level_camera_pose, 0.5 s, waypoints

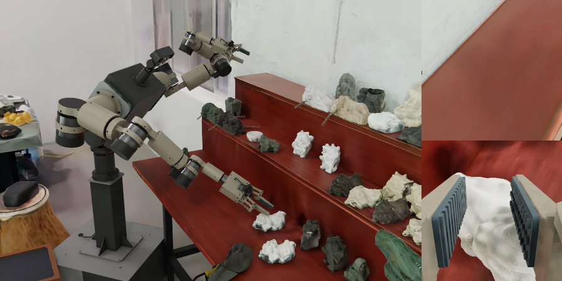R 206 785 1427, 83 48 -28, -49 39 -78, 26. L 180 371 2230, 88 37 -30, -43 34 -84, 76. Camera 861, 0 34 94, 100 0 0
R551696607583548472451539422026 L545593807588537470457534416076

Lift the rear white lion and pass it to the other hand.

R548694609583548472450541423025
